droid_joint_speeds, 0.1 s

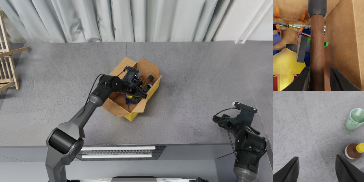R joints -25 57 -54 3 52 -3, 249 -392 153, 57 -23 -79, -39 -92 -1, 48. L joints -30 116 -105 -25 55 12, 414 -27 92, 26 -52 -81, -59 -75 29, 25. Camera 6 -14 864, 47 0 -88, 0 -100 0

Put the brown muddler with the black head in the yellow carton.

[-0.49, 0.30, -0.08, 0.00, 0.04, 0.04, 0.51, 0.09, -0.07, -0.55, 0.10, 0.55, -0.21, 0.76]
